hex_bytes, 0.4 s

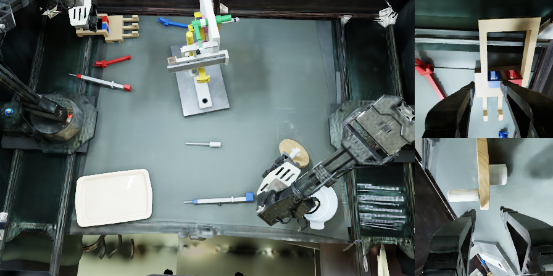R 207 901 191, 34 59 73, -43 79 -44, 31. L -374 893 636, 0 100 1, -6 -1 100, 31. Camera 972, -1 96 27, 100 1 0

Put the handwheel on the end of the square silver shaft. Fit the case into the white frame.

8068088C08008008008407F98008C4800800800854
